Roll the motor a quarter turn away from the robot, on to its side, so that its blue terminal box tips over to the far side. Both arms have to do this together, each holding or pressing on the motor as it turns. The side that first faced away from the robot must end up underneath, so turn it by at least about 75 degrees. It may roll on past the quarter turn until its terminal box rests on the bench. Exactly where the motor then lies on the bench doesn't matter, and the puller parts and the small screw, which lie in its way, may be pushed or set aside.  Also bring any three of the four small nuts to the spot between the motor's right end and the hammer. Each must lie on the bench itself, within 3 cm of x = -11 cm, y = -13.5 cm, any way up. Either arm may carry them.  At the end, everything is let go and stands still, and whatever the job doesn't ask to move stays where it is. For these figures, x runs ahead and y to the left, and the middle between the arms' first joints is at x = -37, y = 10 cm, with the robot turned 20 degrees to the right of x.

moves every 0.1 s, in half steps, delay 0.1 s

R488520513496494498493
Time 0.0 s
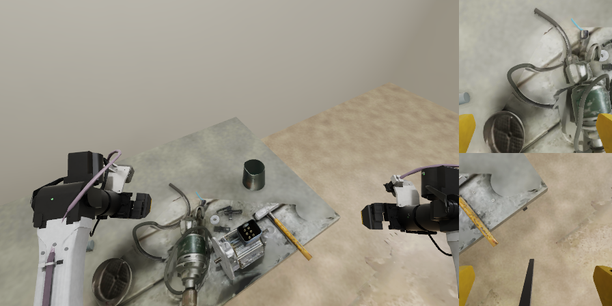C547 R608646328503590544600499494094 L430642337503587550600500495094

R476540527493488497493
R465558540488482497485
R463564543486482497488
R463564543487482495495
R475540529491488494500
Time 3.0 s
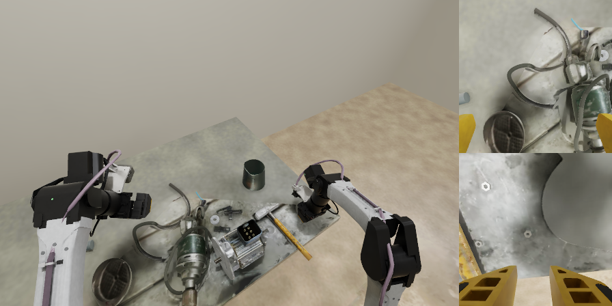C547 R578705362499600508590498544025 L430642337503587550600500495094

R494528500
R494528500
R494526500
R496518500
R496514500
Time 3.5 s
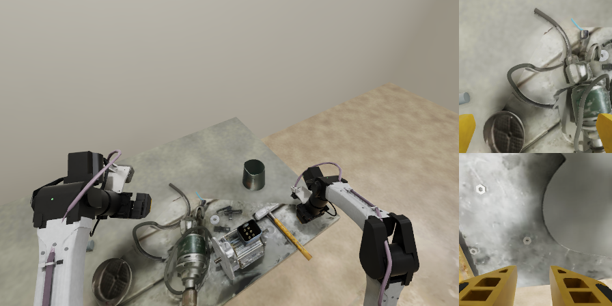C547 R578709362499600507590498544025 L430642337503587550600500495094

R495510502
R495510502
R495510502
R495510502
R495510502
R495510502
R496508500
R498504499
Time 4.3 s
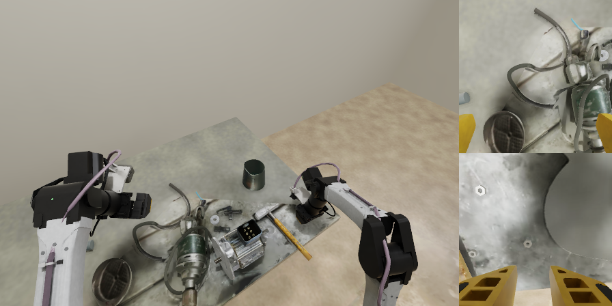C547 R577710362499600507589497545025 L430642337503587550600500495094

hold
hold
hold
R499504502
R497508503
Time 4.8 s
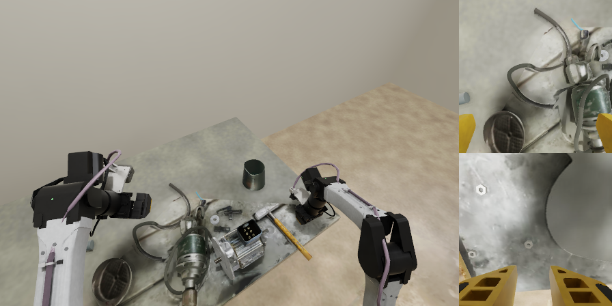C547 R577710362499600507589497546025 L430642337503587550600500495094

R496510505
R495512502496500500500
R496510505
R494506509
R495500513500500500500
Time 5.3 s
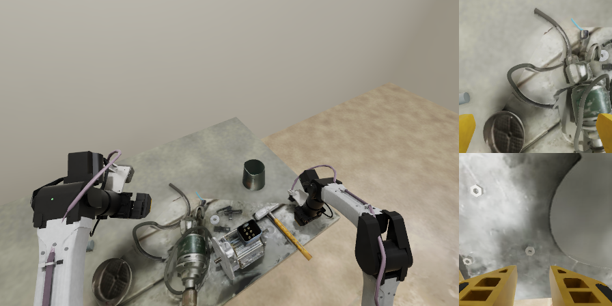C547 R577714361500600505588498547025 L430642337503587550600500495094

R493496517
R492494519
R492494519502500501500
R492494519
R494494519
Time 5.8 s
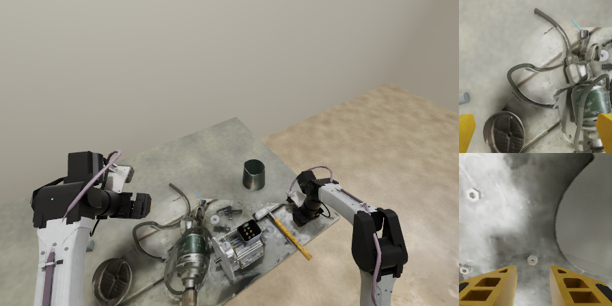C547 R576717362500600503588499548025 L430642337503587550600500495094

R494496515500500500500
R496498516
R497500514500500500500
R499502508
R498498510500500500500
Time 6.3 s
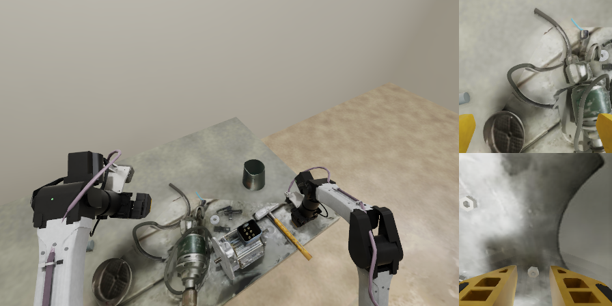C547 R576719362501600501588499548025 L430642337503587550600500495094

R499498508498500499500
R500500500
hold
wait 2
R500500500500500500495
R500500500500500500495
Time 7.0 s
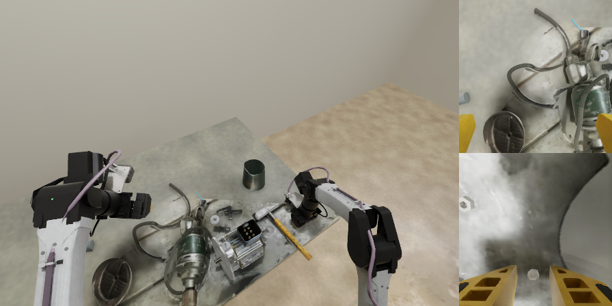C547 R576720362501600500588499548023 L430642337503587550600500495094

R502500501500500500495
R502500501500500500495
R502500501500500500495
R502500501500500500495
R502500501500502500495
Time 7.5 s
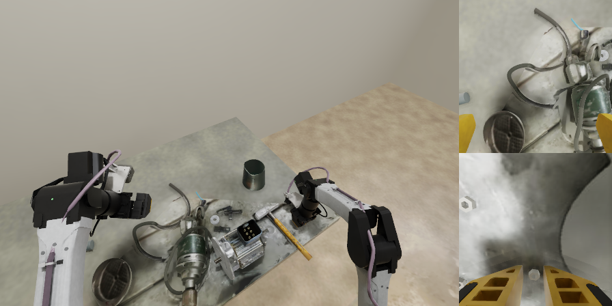C547 R575720362501600500587499548013 L430642337503587550600500495094

R500500500500502500495
R502500501500502500495
R500500500500502500495
R500500500500502500495
R502500501500502500495
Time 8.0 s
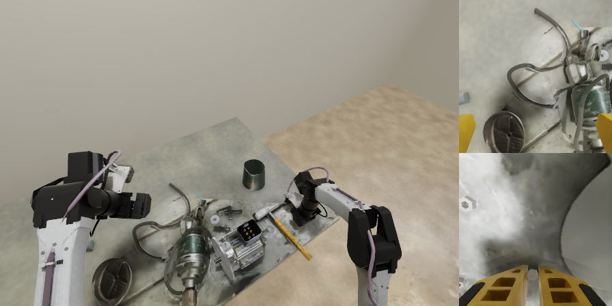C547 R575720362501600500587499548007 L430642337503587550600500495094

R502500501500502500495
R500488500500502500508
R501476498
R500440500
R500404504
R496410520512502503500
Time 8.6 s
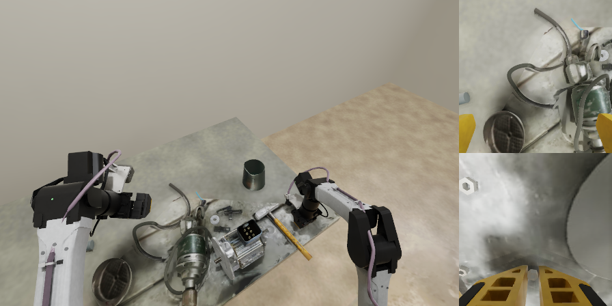C547 R576716359502600493587501549007 L430642337503587550600500495094

R495430528516502504500
R497448518514502503500
R498454516512502503500
R498456516512502503500
R498454516512502503500
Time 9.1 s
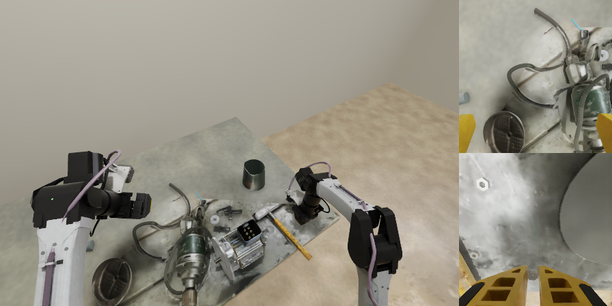C547 R576713360502600495587501549007 L430642337503587550600500495094

R498454516512502503500
R498456516512502503500
R498456516512502503500
R498456516512502503500
R498456516512502503500
R498456516512502503500
R498456516512502503500
R498460514512502503500
R498468510510502502500
R500484506
R499494502
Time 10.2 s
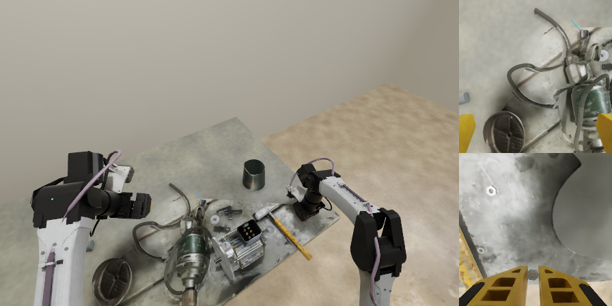C547 R576708362501600500587499549007 L430642337503587550600500495094

hold
hold
R491498494502510501500
R484498485502520501500
R473500470502534501500
R467504459502544501500
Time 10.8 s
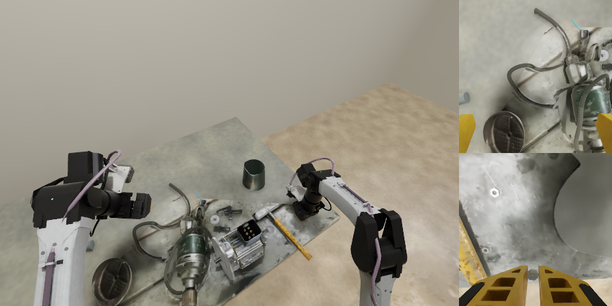C547 R574707362501600501590499544007 L430642337503587550600500495094

R466510452500552500500
R466512450500556500500
R468512452500558500500
R468512452500560500500
R469512453500560500500
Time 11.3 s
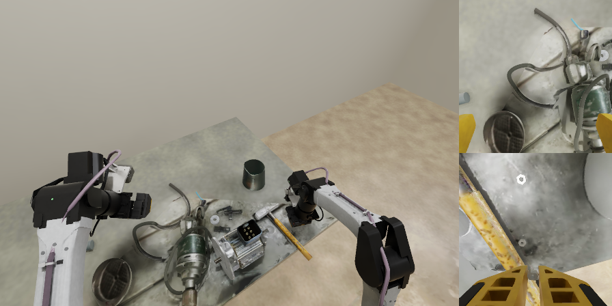C547 R566707354501600503598499518007 L430642337503587550600500495094

R471512454499560502500
R475512455499560502500
R477514456499560502500
R476520458500560500500
R476524458501560498500
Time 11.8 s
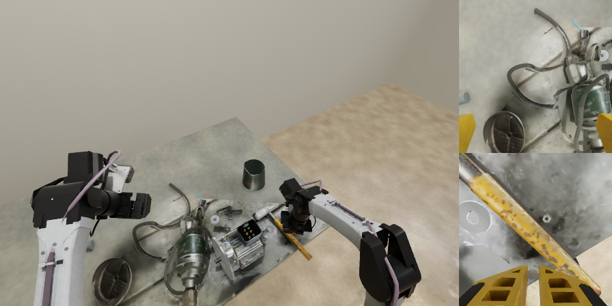C547 R559707346500600504599500484007 L430642337503587550600500495094

R482538465502560494500
R491546475505556493500
R501542481503546493500
R510542485499532491500
R513542490499522493500
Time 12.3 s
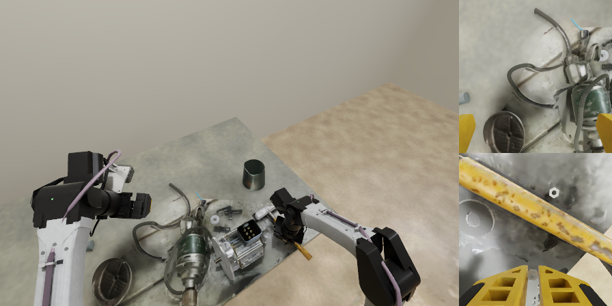C547 R554711342503600508589501454007 L430642337503587550600500495094

R513544490496514494500
R514548486494510493500
R515550484492508493500
R516554483492508493500
R516556483491506490500
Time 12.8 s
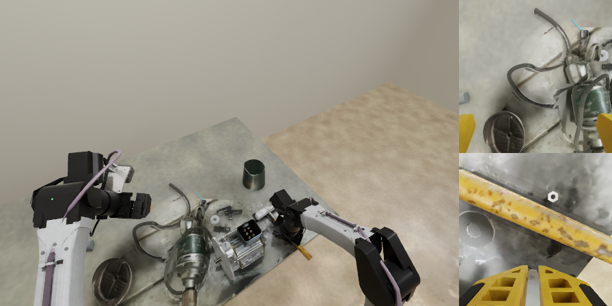C547 R553713343502599511586504449007 L430642337503587550600500495094

R516556483491506490500
R516550483490504492500
R515544480490504492500
R515542480490502492500
R514542482490502492500
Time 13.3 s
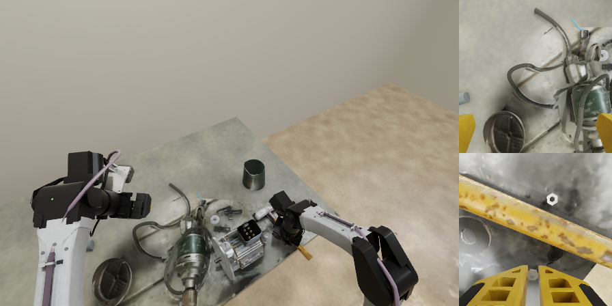C547 R554715343503599511585504448007 L430642337503587550600500495094

R514540482490502492500
R514540482490502492500
R514540482490502492500
R514540482490502492500
R514540482490502492500
R513534484492502493500
R507518492
R503506499
hold
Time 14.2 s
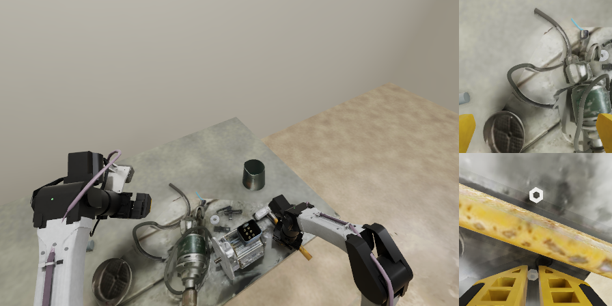C547 R555720341506600507585499447007 L430642337503587550600500495094

hold
hold
hold
hold
hold
R501504498
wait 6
R501504498498500499514
R501502498498500499511
R499502497
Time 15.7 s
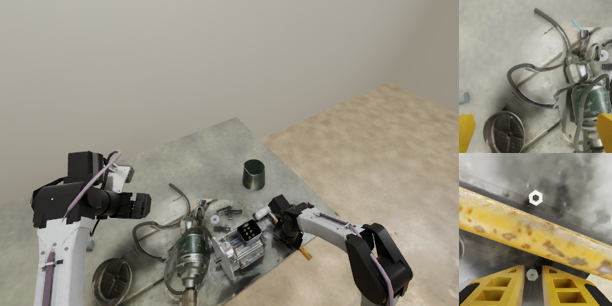C547 R556719341507599508585498447016 L430642337503587550600500495094

R497504497
R499504497
R499502497
R495486502502500505500
R493466508508500507500
R491456505504506512500
R491446505500510515500
R494434510493520523500
R491422522492526531500
R496422546494532536500
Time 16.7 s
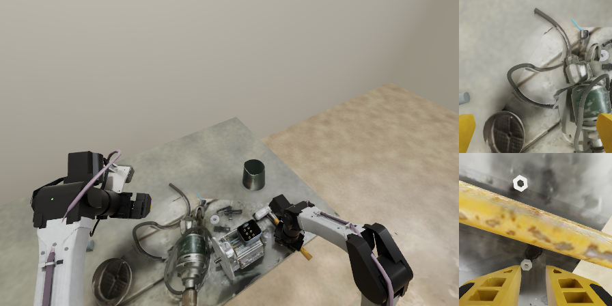C547 R556716339504600500581497441018 L430642337503587550600500495094

R502432548490534535500
R508450551486534535505
R511466552484532534505
R514476551485530533506
R511476548488526530500
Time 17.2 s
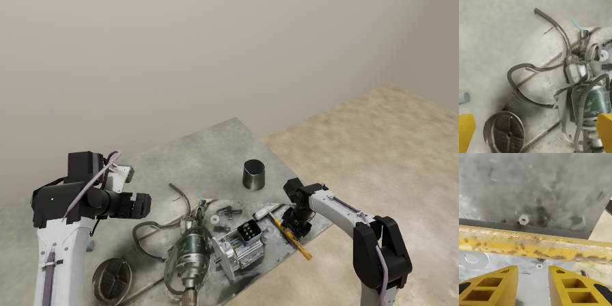C547 R560712347490599491568500426024 L430642337503587550600500495094

R506474543491522529500
R498472532497516523500
R495478524501512518500
R494482519503508514500
R496488520501506513500
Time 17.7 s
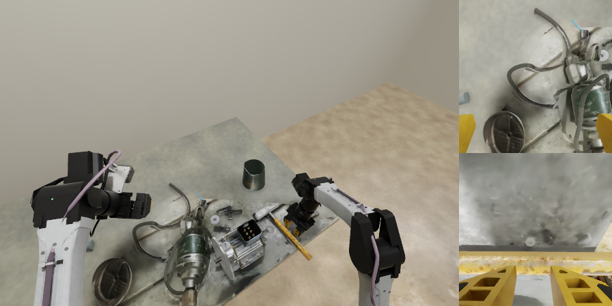C547 R562713351479597485559500419026 L430642337503587550600500495094

R500492522502506512500
R501490524504508512500
R500486526506508511500
R499484523506506511500
R499482519504504510500
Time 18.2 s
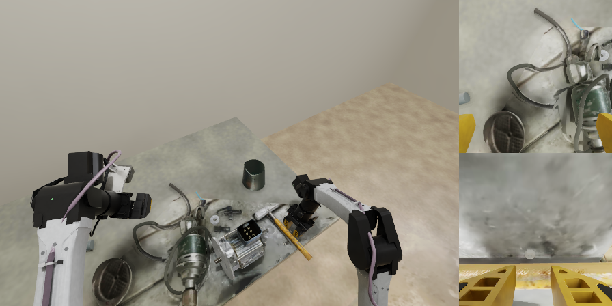C547 R563716351477596483557499418026 L430642337503587550600500495094

R500478517505504509500
R497476518505504509500
R497476518505504509500
R497476518505504509500
R497476518505504509500
R497476518505504509500
R497476518505504509500
R497476518505504509500
R498478514505504509500
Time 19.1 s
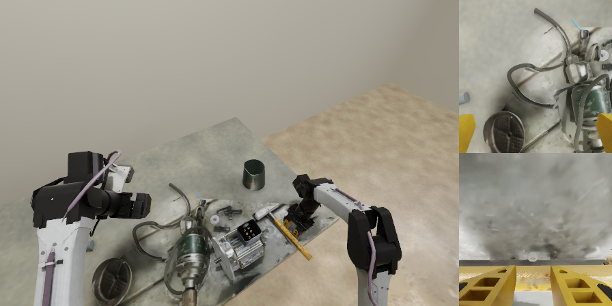C547 R563716353475596484556501417026 L430642337503587550600500495094

R500484511504502506500
R498488504
R498488504
R498488504
R498488504
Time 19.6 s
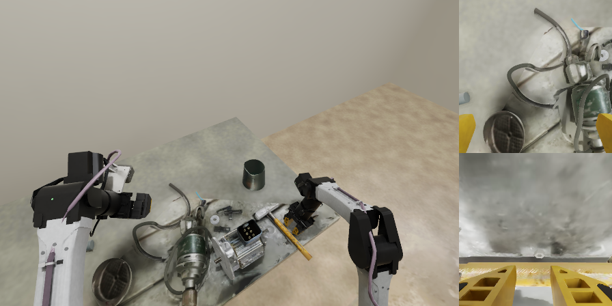C547 R563715354473595485555503417026 L430642337503587550600500495094

R500488504
R500488504
R500490504
R500490504
R500490504
R500490504
R500490504
R501490503
R501492503
R499492502
R499492502
R503498499500500500500
R503502497498500499500
R503504497
R504508495496500498500
R505514493494500498500
R505514493494500498500
R504520491492500499500
R504522491492500499500
R504518491493500497500
R504518491493500497500
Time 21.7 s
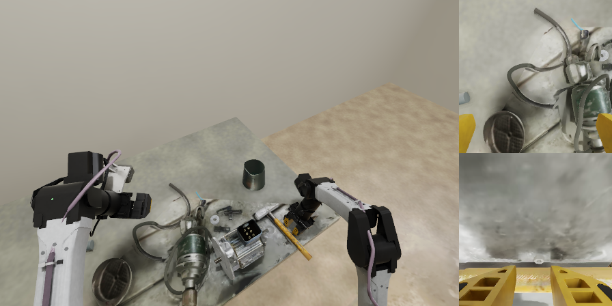C547 R563717354473595483555501416026 L430642337503587550600500495094

R504520491492500499500
R504522491492500499500
R505524489490500498500
R503524488490500498500
R503522488492500499500
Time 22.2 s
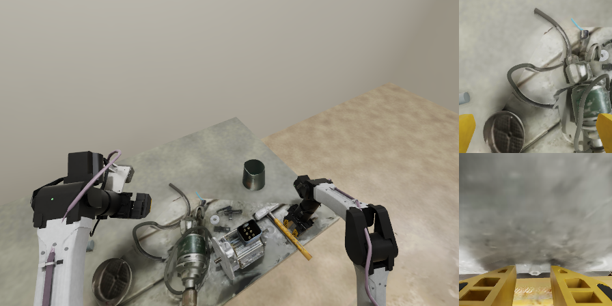C547 R563719353473594481555498416026 L430642337503587550600500495094

R503528486491500496500
R500500500500500500500
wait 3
R500502500500500500495
R500502500500500500495
R501502498500500500495
R501500498500500500495
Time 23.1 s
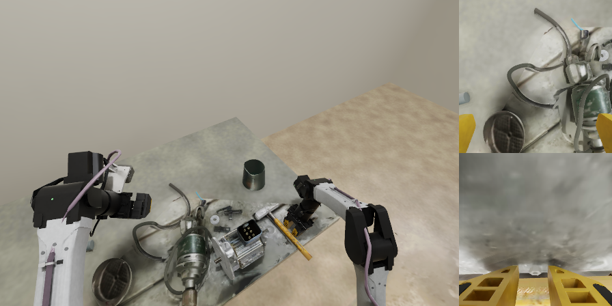C547 R563719353473594480555498416021 L430642337503587550600500495094

R501500498498500499495
R501500498498500499495
R500502500500500500495
R501502498498500499495
R502504496498500499495
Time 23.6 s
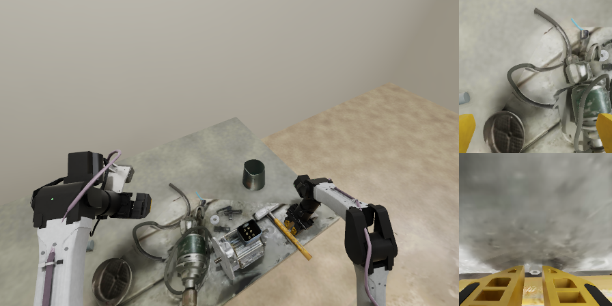C547 R563719353473594481555499416011 L430642337503587550600500495094

R501504498498500499495
R502504496498500499495
R502504496498500499495
R502504496498500499495
R502504496498500499508
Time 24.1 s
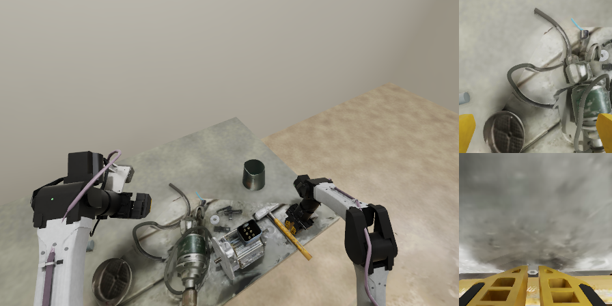C547 R563719353473594481555499416007 L430642337503587550600500495094

R504492500
R506480500
R516448509
R526422517
R520438521
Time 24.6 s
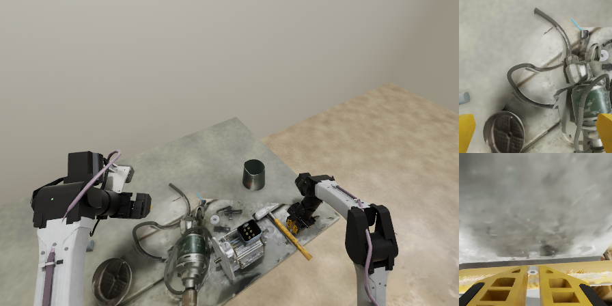C547 R565712353473594477553495416007 L430642337503587550600500495094

R510466517508496501500
R502488501504494500500
R501490498
R501492498
R501490498
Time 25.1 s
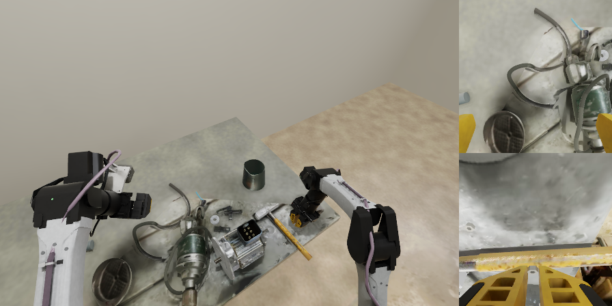C547 R566709355473594480553497415007 L430642337503587550600500495094

R501492498
R501492498
R501492498
R501490498
R501492498
R501492498
R501492498
R501492498
R501492498
R501492498
R501492498
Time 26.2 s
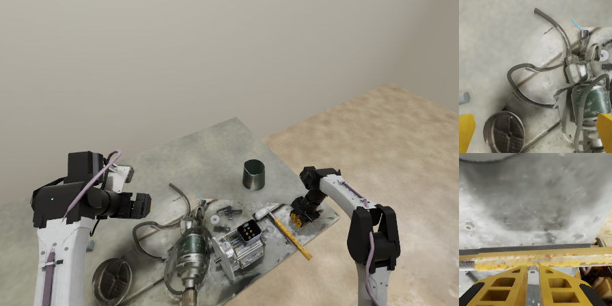C547 R566709355473594480554498416007 L430642337503587550600500495094

R500492500
R498492499
R500492500
R500492500
R500492500
R500492500
R500492500
R500492500
R500494500
R488498487503494499500
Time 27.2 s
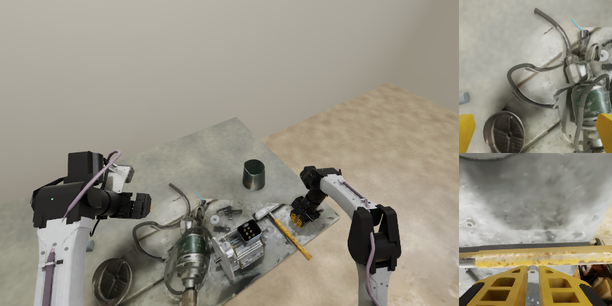C547 R566708355473594480555498416007 L430642337503587550600500495094

R476502475503484497500
R460504456505474493500
R445506445507464492500
R441512439508458490500
R447514444508458490500
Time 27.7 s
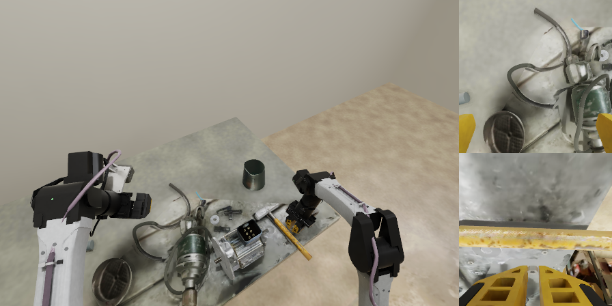C547 R558707347479595479568499427007 L430642337503587550600500495094

R470516462506472491500
R481530473506474491500
R489540478506476491500
R488544476504474491500
R491534479502480494500
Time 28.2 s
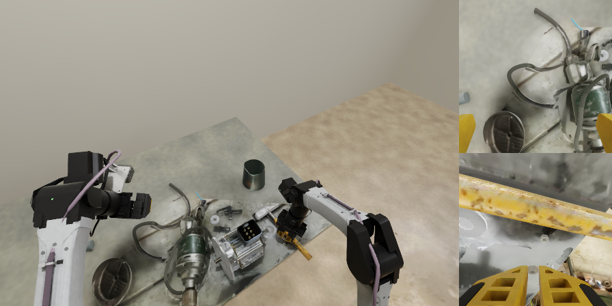C547 R553711341487597480581499441007 L430642337503587550600500495094

R496532488502488496500
R499532491502492496500
R499530491502494496500
R497532490499496497500
R497532490
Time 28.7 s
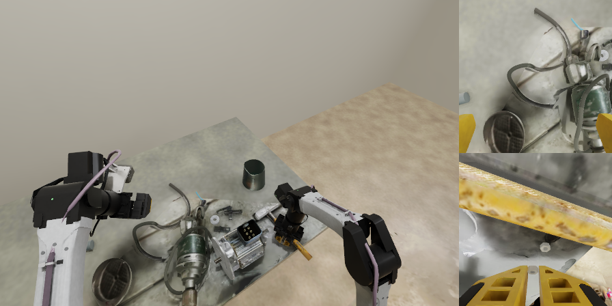C547 R552715340488598481583500445007 L430642337503587550600500495094

R497532490497496497500
R499536487497496497500
R499534487497496497500
R499530487495496496500
R500524489495498496500
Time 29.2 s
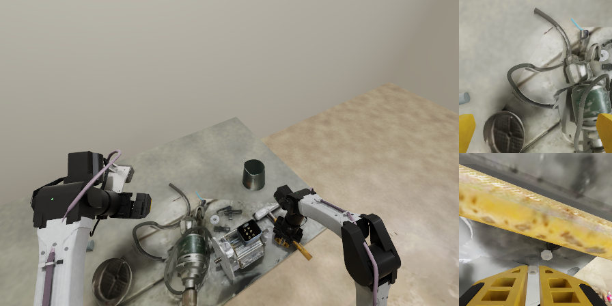C547 R552717339488598483584500446007 L430642337503587550600500495094

R499524491495498496500
R499524491495498496500
R499524491
R499524491
R499524491
R499522491
R501522492
R503516493
R502512494
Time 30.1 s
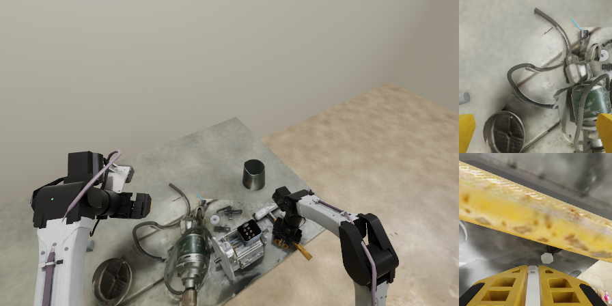C547 R552718339490598482585499447007 L430642337503587550600500495094

R502512496
R502512494
R502512496
R502512496
R502510496
R502510496
R502510496
R502510496
R502510496
R502510496
R502508496
R502508496
R502508496
R502508496
R502508496498500499514
R502508496498500499511
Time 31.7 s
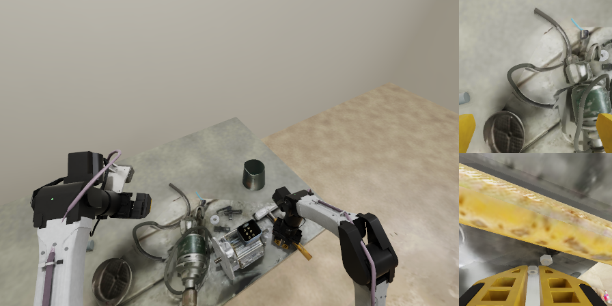C547 R552719339490598481585499447010 L430642337503587550600500495094

R502504496
R501504498
R501504498
R501504498
R497486503506500502500
R496468509511500505500
R497458512511490505500
R499448513511480505500
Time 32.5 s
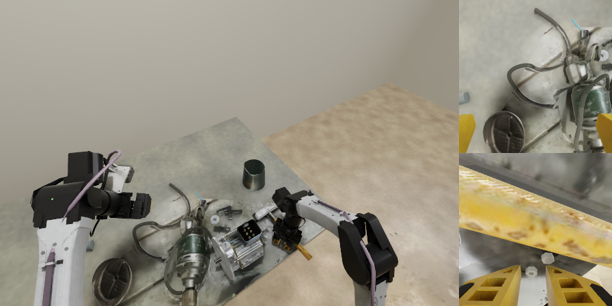C547 R552719339490598481585499447019 L430642337503587550600500495094

R501438524516466504500
R499426539519456506500
R500428554522448505500
R504438560522444505500
R509454564520442504500
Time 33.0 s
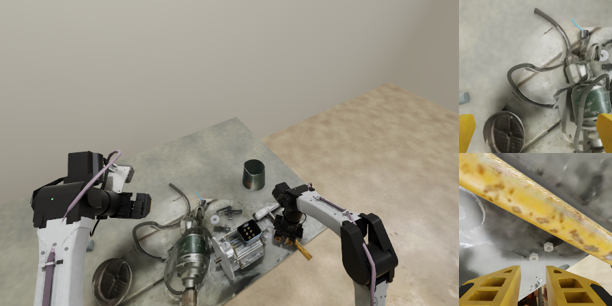C547 R552712343494599484596501471019 L430642337503587550600500495094

R514470562514442502500
R516480561512442498500
R520482567512444498500
R523480570513444501505
R525480571513444501505
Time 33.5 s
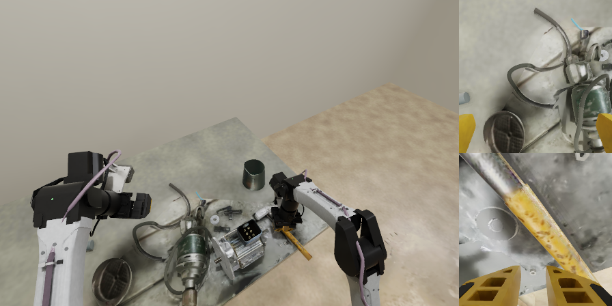C547 R553711353499599488600502507021 L430642337503587550600500495094

R526480569513444501500
R524482568513444499500
R524486564513446499500
R522488557511452500500
R522490548509458499500
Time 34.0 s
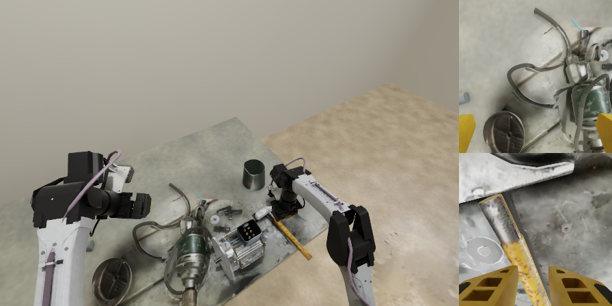C547 R556711364503600494592500540023 L430642337503587550600500495094

R519494538506470500500
R515496528506480500500
R513498522506488502500
R511498520504492502500
R511502522506494502500
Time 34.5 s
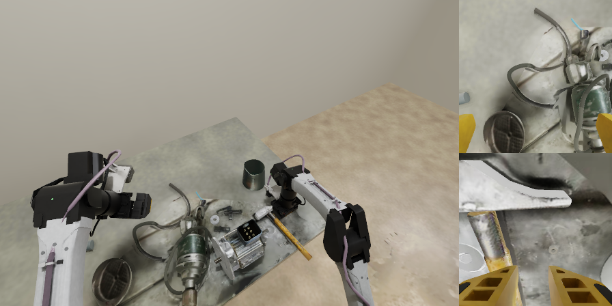C547 R557714367504600495584499554023 L430642337503587550600500495094

R513504522506496502500
R513498520506498502500
R514494514
R512494513
R510492513
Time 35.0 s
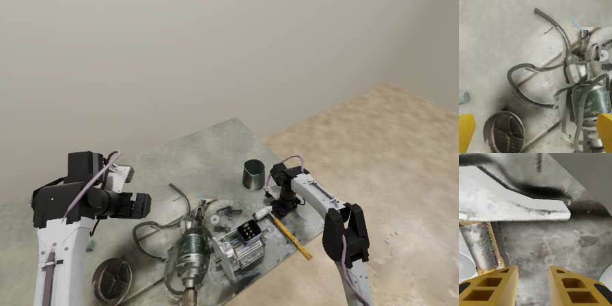C547 R557715368504600496583499556023 L430642337503587550600500495094

R510490513
R510490513
R510490513
R510490513
R510490513
R510490513
R508488512
R506490511
R504490510
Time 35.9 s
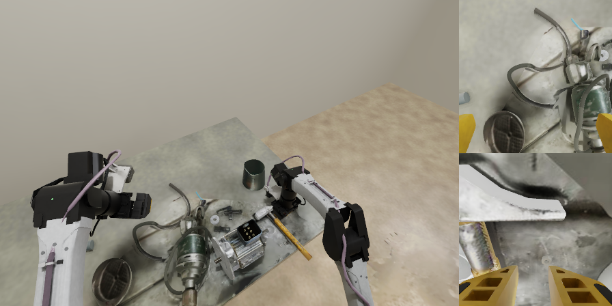C547 R558716368505600496583499556023 L430642337503587550600500495094

R504490510
R504490510
R504490510
R504490510
R501490509
R497490507
R495490507
R497490507
